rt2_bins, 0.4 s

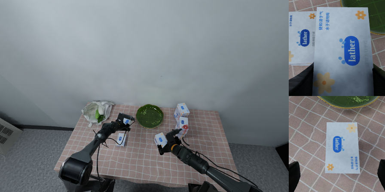R 242 -96 159, 50 29 -82, 49 -87 -1, 99. L 357 198 147, 51 -19 -84, -32 -95 2, 56. Camera -43 29 962, 65 4 -76, 7 -100 1

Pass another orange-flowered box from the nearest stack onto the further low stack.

0 130 128 121 128 128 126 1 133 134 127 128 127 130 214
